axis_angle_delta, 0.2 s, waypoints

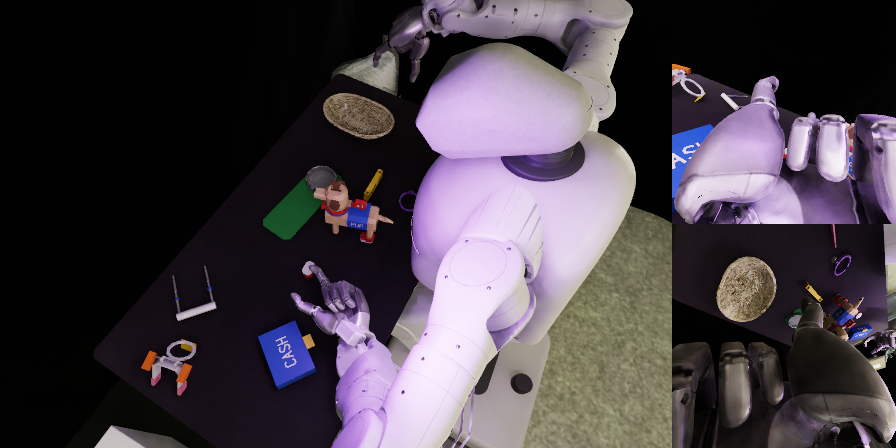R 423 -361 276, 0 0 -100, -100 0 0, 94, tips -64 -41 199, -64 -156 198, -26 -77 96, -5 -81 91, 14 -87 80. L 303 269 197, 90 -1 43, 11 -96 -27, 73, tips -51 55 200, -53 141 199, -22 72 103, -2 75 100, 16 82 87. Camera 62 534 1045, 27 -43 -86, -85 -53 0

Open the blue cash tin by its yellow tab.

right position: 0.0 0.0 0.0; rotation: -0.55 -0.30 0.78 0.1
left position: -1.6 2.9 -4.3; rotation: -0.30 0.71 0.64 14.0; gripper: 7.2
